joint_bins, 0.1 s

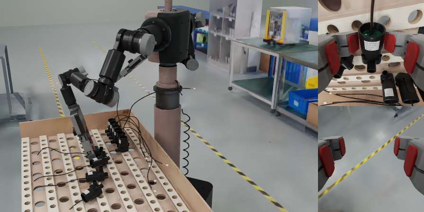R joints -103 88 -120 131 -26 -74 -158, 537 -405 193, 76 1 -65, 2 -100 1, 106. L joints -97 -55 123 -105 -48 98 -70, 228 446 29, -26 -12 -96, 52 -85 -4, 40. Torso joints 79. Base. Camera -728 1817 896, 37 -86 -34, -92 -40 0

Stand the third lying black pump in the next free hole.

128 128 128 128 128 128 128 255 128 128 128 127 128 130 127 96 128 128 128 128
